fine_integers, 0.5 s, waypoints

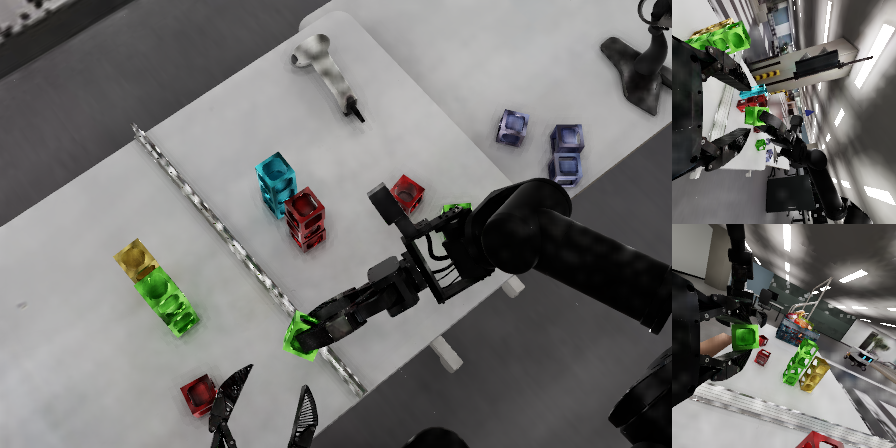R 354 -99 162, 22 94 -26, 42 -33 -85, 45. L 332 -32 167, 54 -84 -4, -82 -52 -23, 73. Camera 153 16 1167, 28 -23 -93, -64 -77 0
35436,-9935,16214,-18469,-2560,-5093,4454,33228,-3210,16729,15951,-11300,17381,7288

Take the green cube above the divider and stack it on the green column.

35266,-8847,16615,-18085,-2524,-4967,0,32396,-3589,16479,15499,-11671,17330,7366
